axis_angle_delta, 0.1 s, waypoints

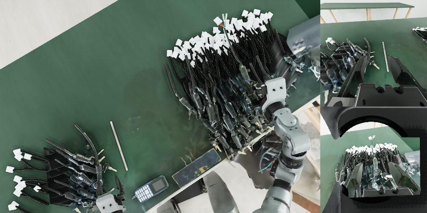R 368 -318 201, 87 -8 -49, -10 -99 -1, 62. L 254 225 113, 92 -5 -39, -5 -100 1, 49. Camera 291 32 992, 14 -6 -99, -37 -93 0

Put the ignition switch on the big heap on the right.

right position: 0.1 0.0 0.2; rotation: -0.85 -0.50 -0.14 0.4; gripper: 6.2
left position: 0.0 0.0 0.0; rotation: -0.22 -0.47 -0.86 0.1; gripper: 5.0
